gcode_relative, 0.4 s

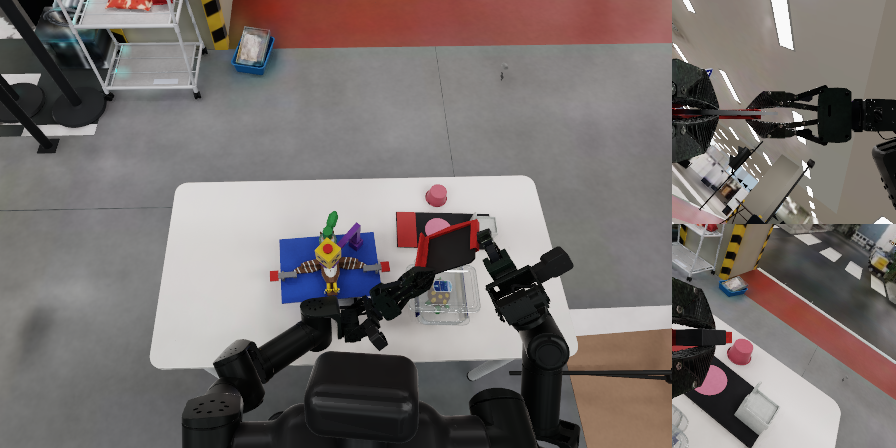R 466 -346 281, 85 -3 -53, -45 -57 -69, 15. L 402 -216 214, 39 -81 43, -45 -58 -68, 5. Camera 1 41 1280, 45 -2 -89, -3 -100 1

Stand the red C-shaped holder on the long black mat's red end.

T1 G91 G1 X0.0 Y0.0 Z0.0 A0.0 B0.0 C0.0 S0.0
T2 G91 G1 X-0.7 Y0.0 Z0.4 A0.0 B-0.2 C-0.2 S0.0
